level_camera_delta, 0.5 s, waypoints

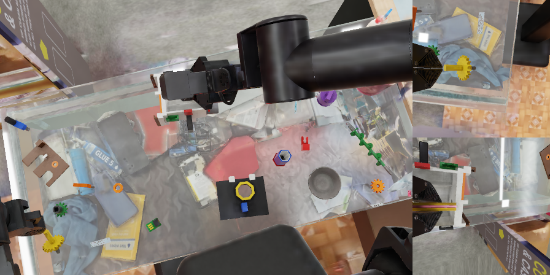R -55 855 289, -50 84 22, -12 -31 94, 12. L -355 882 -12, 3 100 -9, -94 0 -34, 0. Camera 961, 0 98 20, 100 0 0

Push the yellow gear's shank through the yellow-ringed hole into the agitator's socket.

R499511500500500500488 L500500500500500500500
